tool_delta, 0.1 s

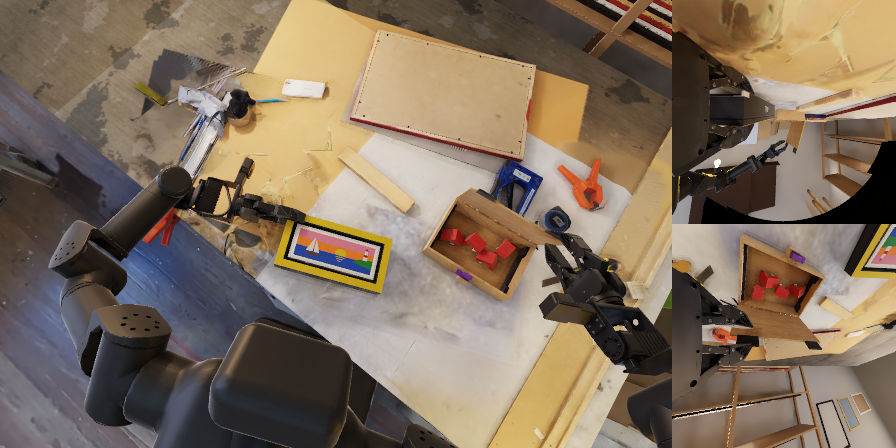R 474 727 186, -4 55 83, 24 -81 54, 31. L -80 897 279, 97 14 -21, 14 -99 -3, 57. Camera 957, 1 96 29, 100 -1 0

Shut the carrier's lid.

R505487493498500498499 L500500500500500500459
